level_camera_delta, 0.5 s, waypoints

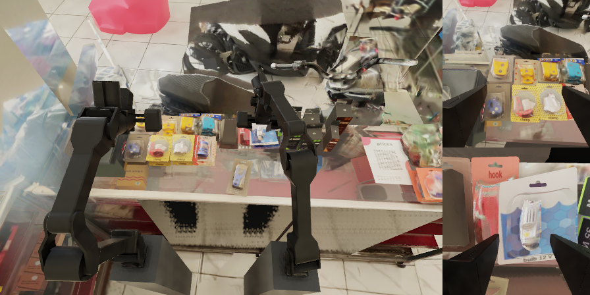R 155 779 590, 1 99 13, 100 0 -3, 55. L -253 578 485, 3 68 74, 100 -1 -3, 86. Camera 852, 1 84 54, 100 -1 0

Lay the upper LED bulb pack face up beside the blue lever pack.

R507499516499497501501 L500500500500500500500
